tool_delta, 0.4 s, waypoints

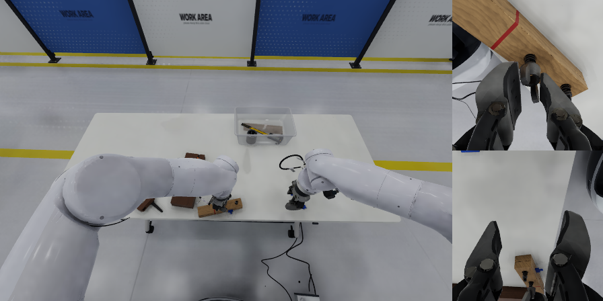R 244 719 250, -7 100 1, -1 1 -100, 53. L -20 748 248, 0 100 -1, 52 1 85, 17. Camera 808, -1 83 56, 100 1 0

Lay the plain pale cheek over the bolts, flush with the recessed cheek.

R500500500500500500501 L501500511500500500483
